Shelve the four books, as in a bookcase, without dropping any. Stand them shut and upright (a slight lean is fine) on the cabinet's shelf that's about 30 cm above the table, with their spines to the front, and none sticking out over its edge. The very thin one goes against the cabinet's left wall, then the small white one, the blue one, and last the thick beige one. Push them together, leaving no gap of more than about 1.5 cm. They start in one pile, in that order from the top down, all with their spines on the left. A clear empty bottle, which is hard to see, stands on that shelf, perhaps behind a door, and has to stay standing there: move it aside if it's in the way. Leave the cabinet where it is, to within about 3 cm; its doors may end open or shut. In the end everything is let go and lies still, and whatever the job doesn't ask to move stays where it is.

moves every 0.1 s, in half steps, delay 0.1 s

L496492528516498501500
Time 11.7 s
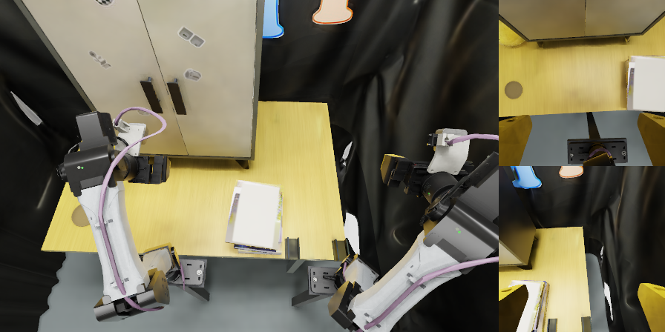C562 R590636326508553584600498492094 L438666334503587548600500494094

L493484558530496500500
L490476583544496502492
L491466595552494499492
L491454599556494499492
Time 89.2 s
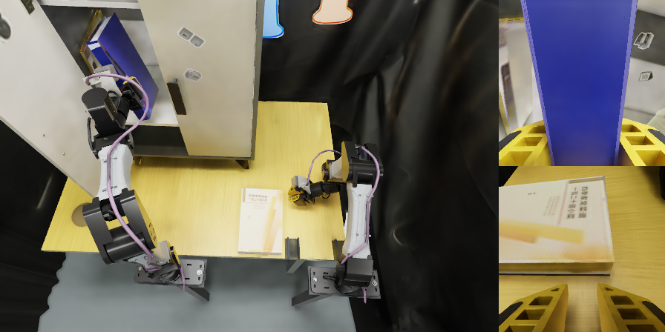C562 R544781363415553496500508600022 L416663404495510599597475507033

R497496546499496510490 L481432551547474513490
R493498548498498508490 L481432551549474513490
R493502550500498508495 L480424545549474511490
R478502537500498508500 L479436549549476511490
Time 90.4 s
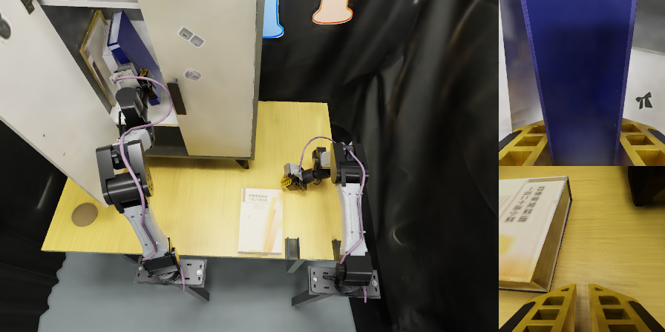C562 R538785378414551494496505600008 L415680429486495599597478513033

R458504500498494506500 L471458516522490507490
R464500498498494506500 L477458511520490507490
R476496497498496506500 L476464507518490505490
R486492501500498506500 L474468507516490505490
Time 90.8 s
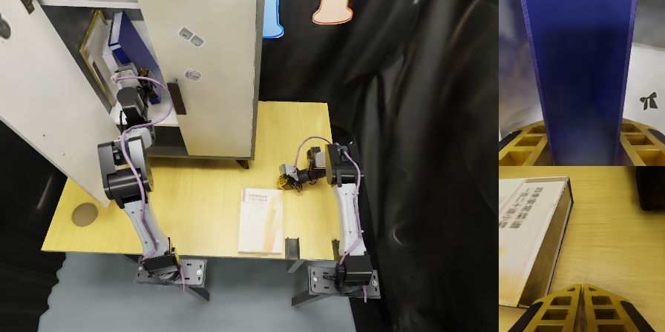C562 R534787378414551492494506600001 L414682432486493599597478512033

R490492501500500506500 L472472508514490505490
R490492501498500506500 L470478508512490505490
R490492501498500506500 L468482506510490505490
R490492499498500506500 L466486506510490503490
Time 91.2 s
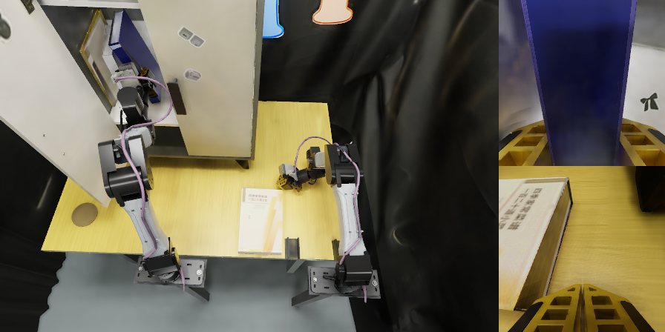C562 R534787379414551492494505600001 L414682433487492599597479511033

R492494498 L466490506508488504490
R494498498 L466490504508488504490
R496500498 L468490502506488504490
L468490502506488504490
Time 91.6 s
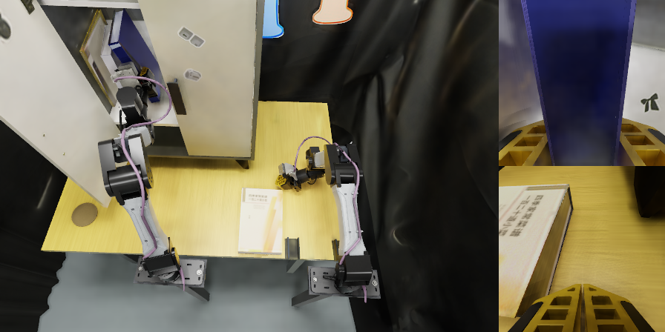C562 R532786378413549492493505600001 L414682434488491599597479510033

L468490502506486504490
L468490502506486502490
L468490500506486502490
L472490500506488502490
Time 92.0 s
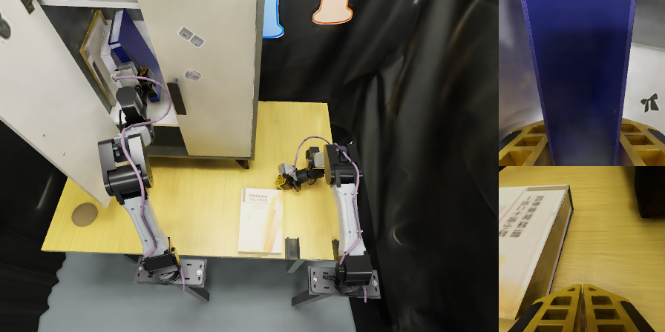C562 R532786378413548491493506600001 L413682434489491599597479509032

L474490497506488502490
L480490497504490502490
L486492497504492502490
L494492496
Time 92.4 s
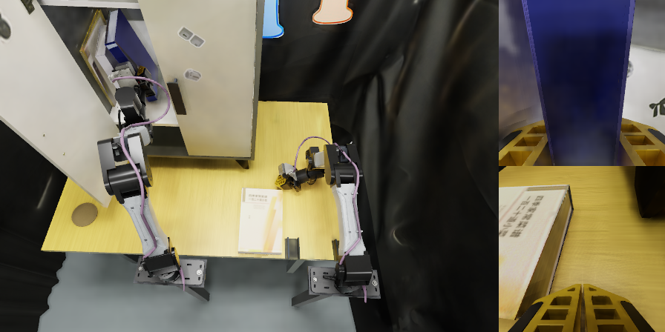C562 R532786378413548491493506600001 L410682434484489598597479513033

L500492498
L502492498
L502492498
L502492498
L502492498
L502492498
L502492498
L502492498
L502492498
L502492498
L502492498502502500519
L502494498502502500519
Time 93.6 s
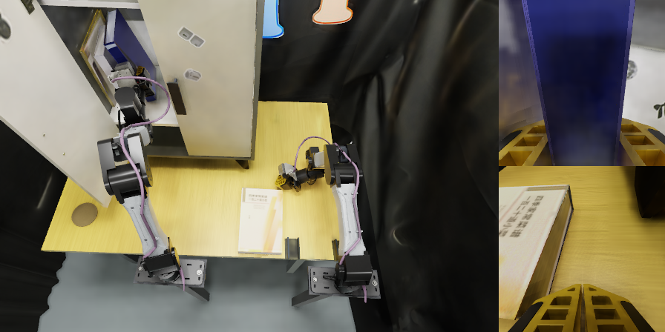C562 R532786378413548491493506600001 L410682434483489598597480515033

L502494500502502500517
L502546504482502495500
L511588513468504492500
L513606519461506490500
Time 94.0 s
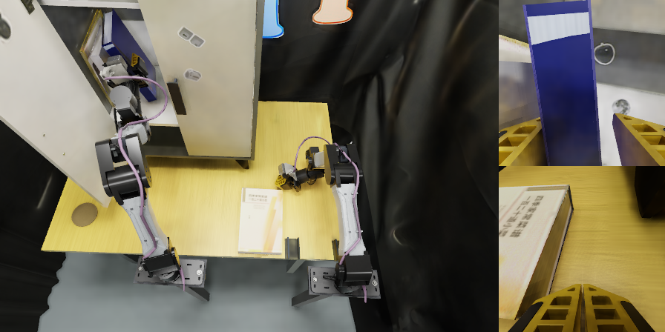C562 R532786378413548491493506600001 L408667432481470593597481514050

R497500482 L521602515461504490514
R496500462 L525596509463504490514
R495500452 L527582486468502492520
R496486464504500500505 L526558467476500493513
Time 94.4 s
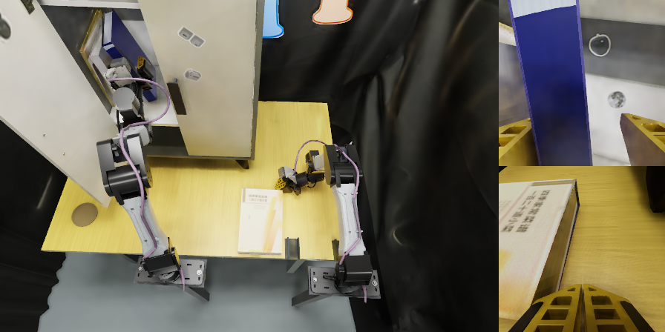C562 R532788374413548491494507600001 L410671432483474595598481512067

R498480462502500500505 L527548444476498493509
R497482452500500498505 L526544432476498495500
R497484450498498498505 L521552439476498495500
R499484444498498498505 L521566449468510502500
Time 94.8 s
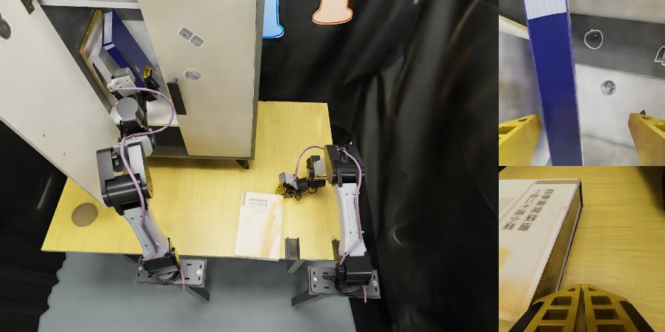C562 R533788369413548493495504600001 L415672421483477596597481512078

R501486438 L524580459460520506500
R502486426 L528594458453530511500
R502486424 L530600454449534513500
R502488426 L531610452445536515500
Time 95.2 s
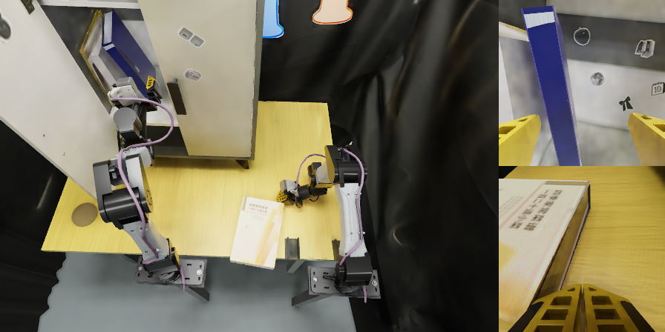C562 R533787360413548493495505600001 L418673412492481598599486506078

R502486428 L539618450443540513500
R502486436 L539622438441540513494
R503484440 L534624426441540511494
R502486458 L527612440448532505500
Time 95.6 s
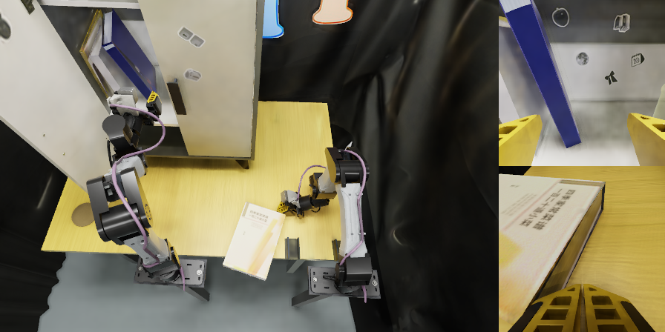C562 R534787349413548493495506600002 L421678403508494599600497492074

R501486478 L513588447456522502500
R500486494 L505572452464514500500
R500486498 L495562448468508498500
R500486498 L493556452470506498500
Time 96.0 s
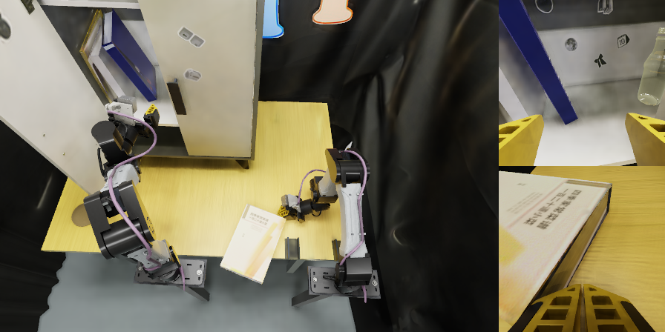C562 R534787346413548493495506600002 L421680395516503599599504483073

R500486496 L498560468472506494500
R498486504 L505570480469504490500
R499486510 L507576488469504488500
R499486516 L505576490469504488500
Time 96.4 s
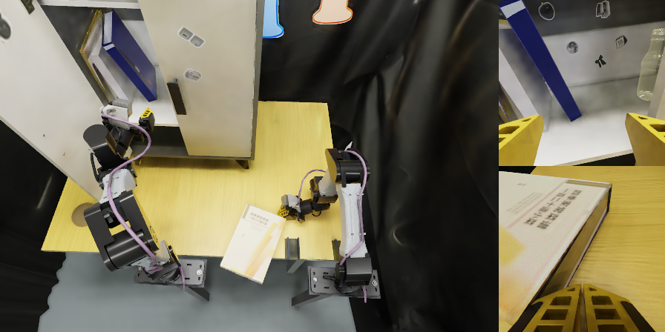C562 R534787346413548492495506600002 L420677391517503598598507483073

R499488520 L506570492471502488500
R499488520 L506568492471502488500
R499490518 L504568492473502487500
R499492512 L504564492475502487500
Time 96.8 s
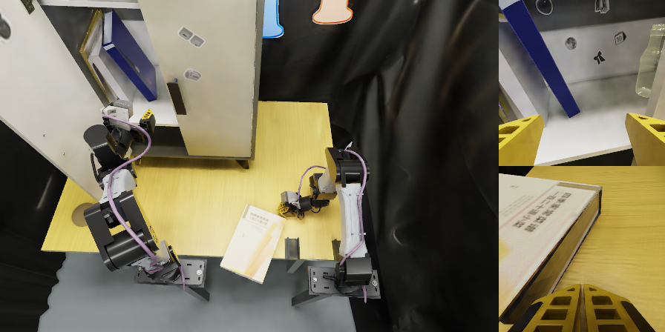C562 R533786350413548493495505600002 L420679391518505598598506482073

R498492504 L504552494477502489500
R500494498 L502542498481500491500
R500494496 L502530498486500493500
R500494496 L500520500492500496500
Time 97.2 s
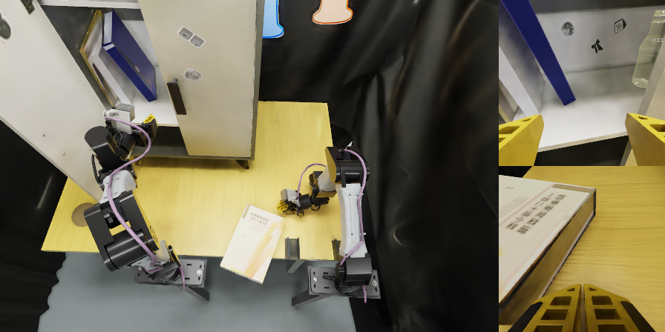C562 R533786351413548492494505600002 L421684390519512597598501481073

R500494498 L500512500
R500494498 L500506502
R500496500 L498504502
R500496500
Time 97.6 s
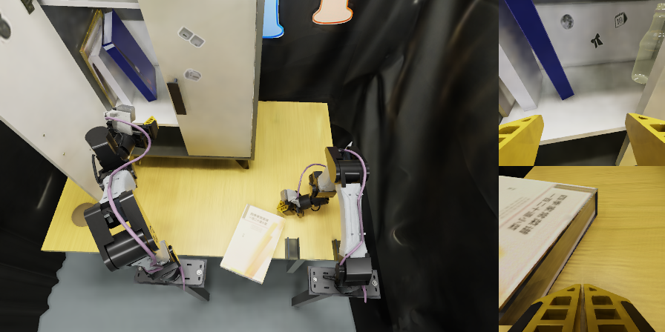C562 R533786351413548492494506600002 L421686390519514597598500481073

R500496502
R500496502
R500494504
R500494506
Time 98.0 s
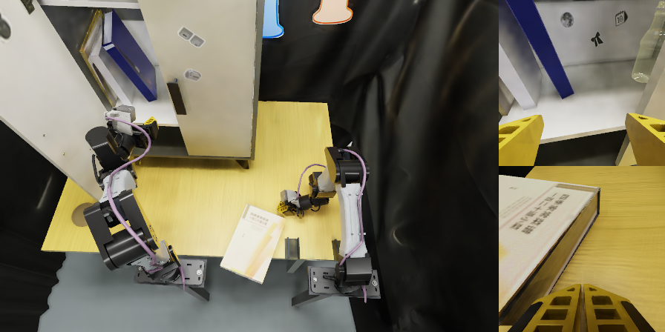C562 R533786350413549491494506600002 L421687390519515597598499481073

R500494506 L500496500
R500496506 L500496500
L500496500
hold
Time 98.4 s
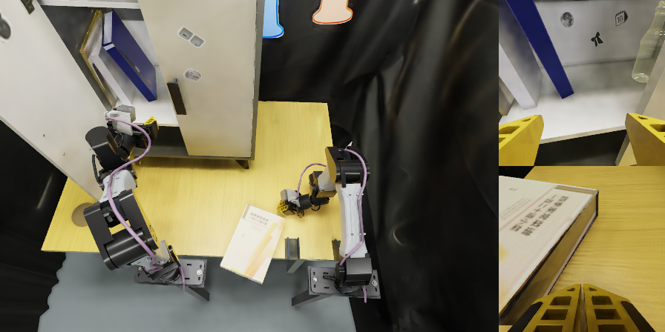C562 R533785351413549492494506600002 L421687390519515597598499481073

L500496500
R490476501501506486500
R482452501504510472500
R474440507510518461500
R473446521514526457500
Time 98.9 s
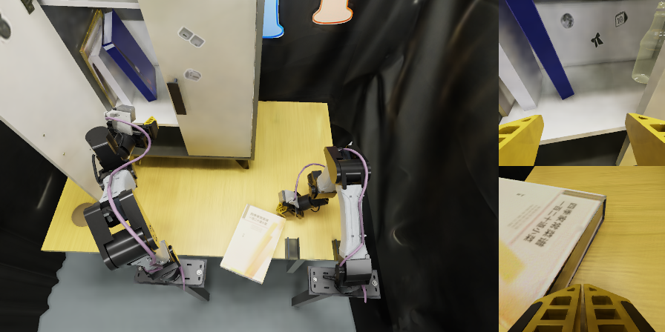C562 R531780347417556492494506600002 L421687390519515597598500481073

R471458518518532455500
R470462500515534453500
R478474501514530465500
R476476499516530469500 L514520493490504495500
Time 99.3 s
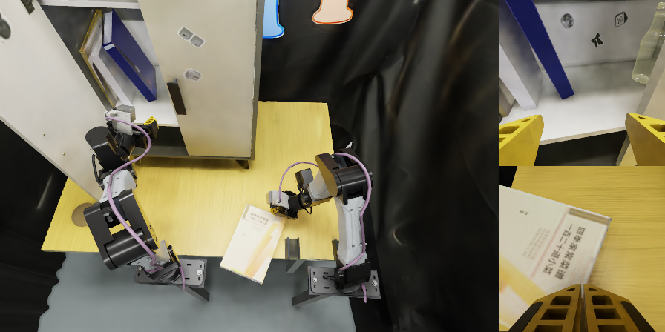C562 R525771343432573501501500600002 L421687390519515597598500481073

R475480491520530471500 L529542484479510489500
R475478477518528471500 L539558480471512486500
R469476474523526473500 L550572469465516482500
R473478483525528477500 L558576465461520480500
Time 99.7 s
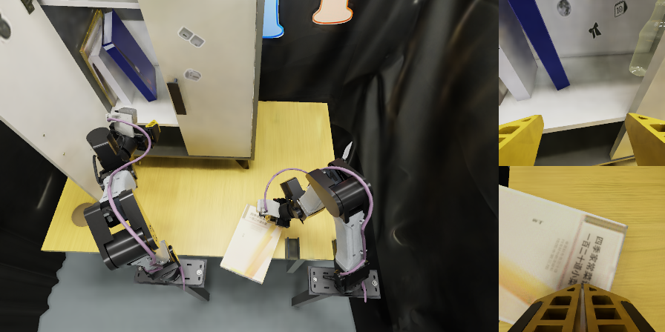C562 R520767336445583510506493600002 L422692388521521595598495479073

R484486493521528481500 L556564465467520482500
R487488491521528483500 L560562463465520482500
R485488487523528483500 L564566458465520480500
R487488487521524487500 L560558461467520482500
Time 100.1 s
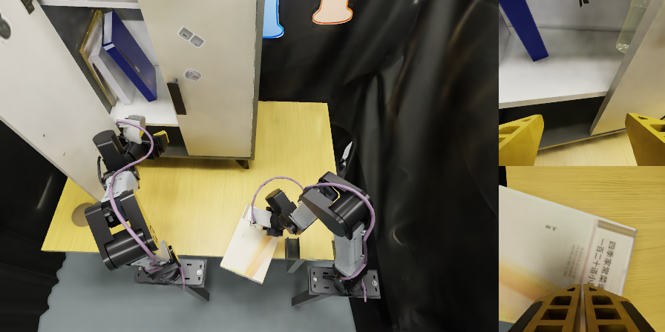C562 R516766329457588520510483598002 L429701384530534589595483474073

R485488483523524487507 L564562456465520480500
R491490480525528487507 L566564454463522480500
R495492482523526487505 L562558459467520480500
R495492474523526489511 L563566452463522478500
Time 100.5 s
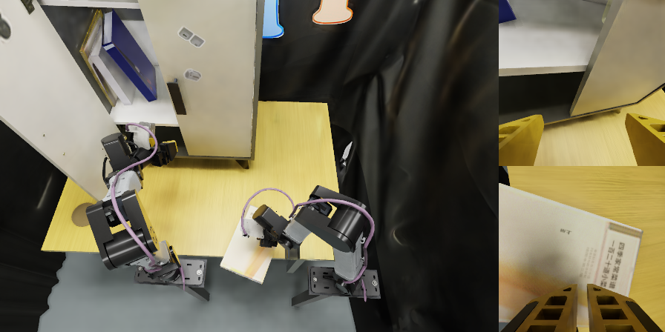C562 R513764322466589529512473596008 L437709380540544580591472470073

R499492476527530488510 L565574448459522476500
R501492484526528491505 L562566453463520478500
R497490474528526490511 L565566448461522478500
R497490474532526490511 L567564444459522476500
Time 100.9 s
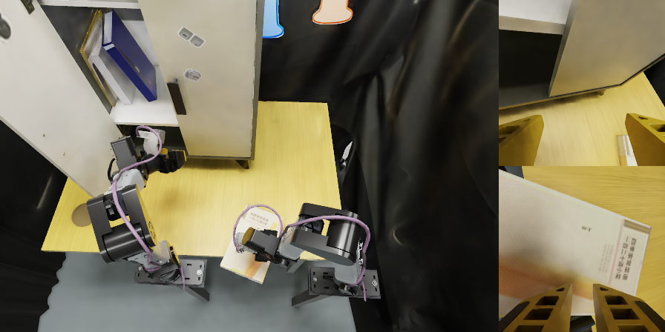C562 R512764313476589539513463592020 L444718375550552569586460468073

R491490480530524494506 L559556451463520478500
R492494472530522494511 L561556447461520478500
R502500470534522492511 L563554444461522476500
R505502476530520492506 L556542453465520480500
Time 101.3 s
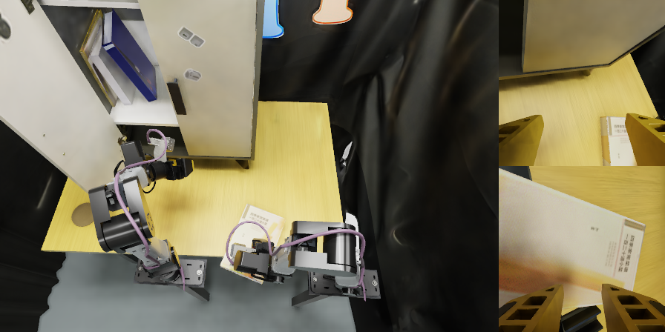C562 R509763306482585550514452586035 L451727368559559555580449469073

R502502472532518494511 L557542449463520478506
R504500472534518494511 L559540449463522476506
R505500482532516496506 L552528459469518478500
R503502476534514496510 L556532453465518476500
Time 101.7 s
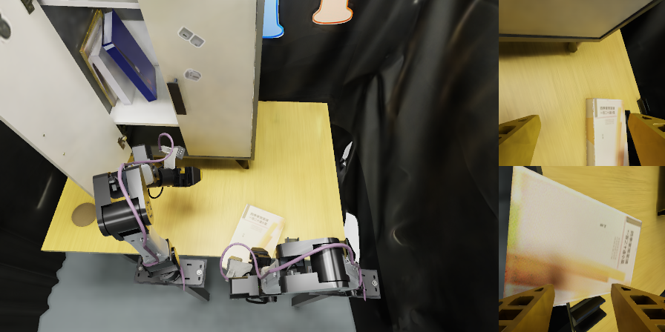C562 R508763297487579560513441580048 L459735362568562539573437472078

R507502478536514496510 L559532449463520476500
R505502488532514496505 L552524457467518478500
R505502482534510498509 L553528451463518476508
R505500484538512498509 L555528447459518476508
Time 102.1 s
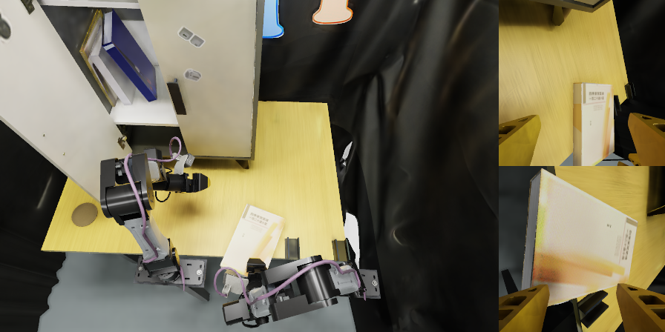C562 R506764290490572568512433573059 L465742356575562523566429476080

R506502492534510498506 L548520453465516478505
R505506488536508498509 L553524445461516476505
R510504491540508498509 L555524441457516474505
R506506498534506498505 L547518451463514478500
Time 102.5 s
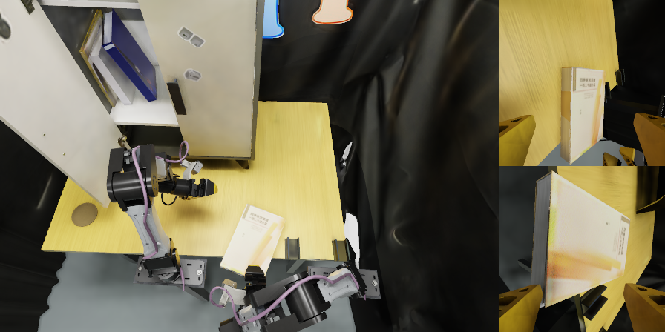C562 R505765285493564577513424564072 L472748350581559508559421482089

R510508495538504498500 L553518443459514476500
R512508501542504498500 L555518439455514474500
R506508504536504500500 L545512449461512478500
R512512507540502498500 L549514441455512476500
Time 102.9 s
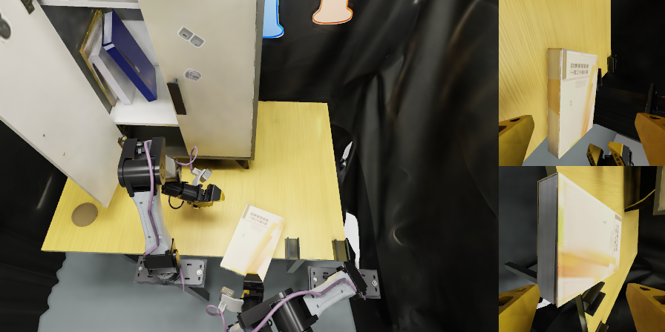C562 R504768281496554584513417554074 L478755344585553492552415490090

R517510513542502498500 L547508441455512476500
R513512513540500498500 L543508448457510478500
R517520515534498496500 L539508446459508482500
R513520515528498494500 L531502452463506486500
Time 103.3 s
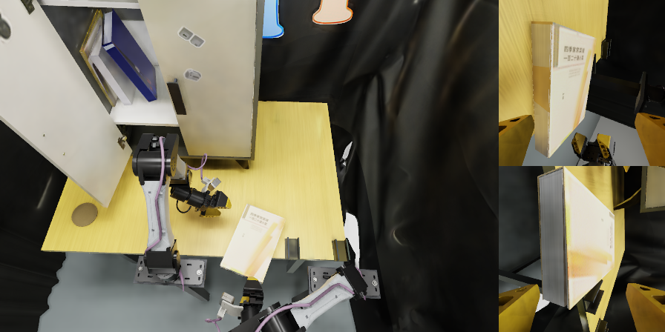C562 R505772280499542591514410542074 L484760338587545478545411498090

R507526514522496497500 L528502460465504490500
R507526514520496495500 L524502465468504492500
R509520514518494495500 L520498467469504492500
R507518512518494495500 L518496467470502494500
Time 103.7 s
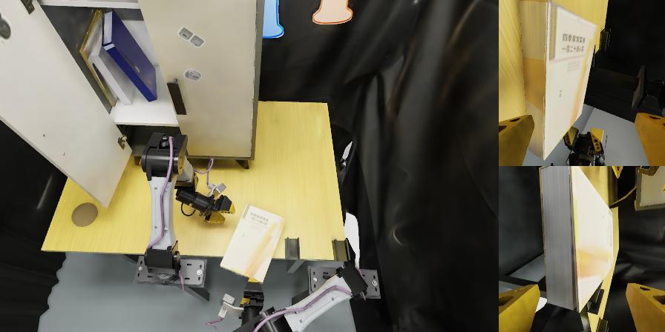C562 R505776280500536593514408536074 L488764334587541471543410502090

R507516512516494495500 L516494467472502494500
R507518512516494495500 L516492467472500494500
R509518512516494495500 L514494469472500494500
R509516514516494493500 L514494471472500496500
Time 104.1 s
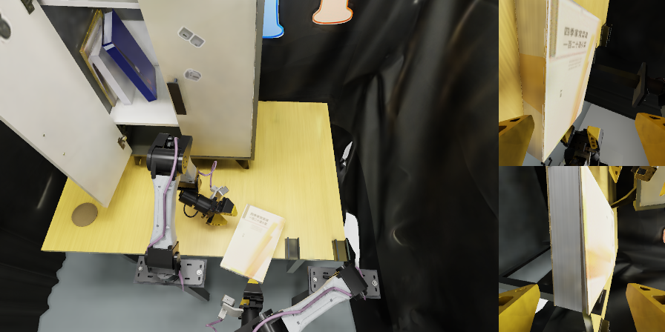C562 R505779280500534594514407534074 L489766333586539468542410504090

R509512514516494493500 L511490473474500495500
R509506514514494493500 L509484475474498495500
R509502514512494495500 L507482478476498495500
R509502514512494495500 L505482478476498495500
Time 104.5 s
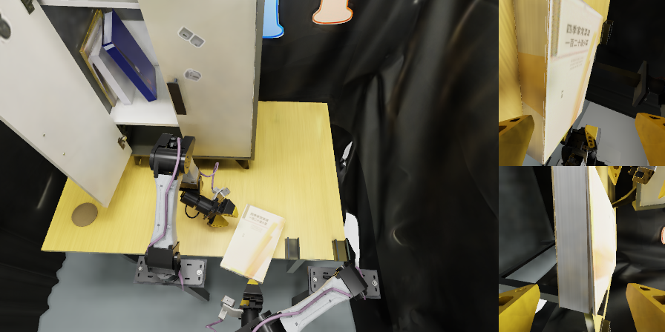C562 R505781280500533594513406533074 L490767332586538466542409505090

R509502514512494495500 L505482478476498497500
R509502514512494495500 L505482478476496497500
R509502512510494495500 L505482478478498497500
R504500508506496498500 L503486482480498499500
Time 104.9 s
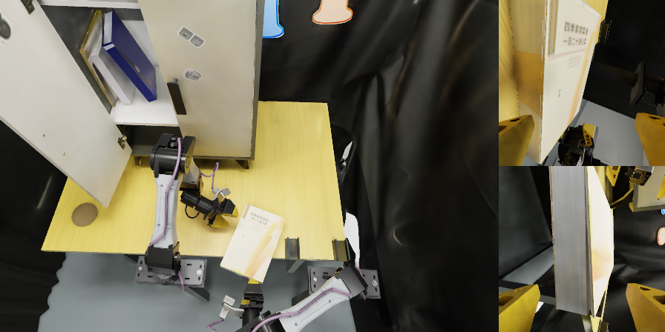C562 R506781281499530595511405530074 L490766331587536465541409508090

L501490484484498499500
L500492492490500501500
L500494496
hold
